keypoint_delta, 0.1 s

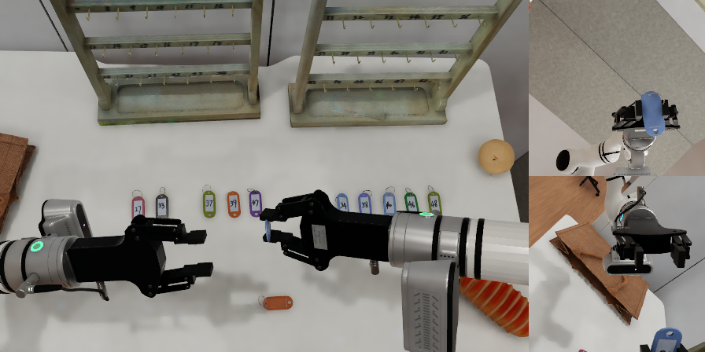R 34 559 155, -88 43 21, -17 -70 70, 23. L -48 528 114, 98 -20 2, -15 -70 70, 35. Camera 866, 4 93 36, 100 -4 0

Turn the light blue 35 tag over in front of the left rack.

R484525513506506509503509499 L492500500501501504500507497
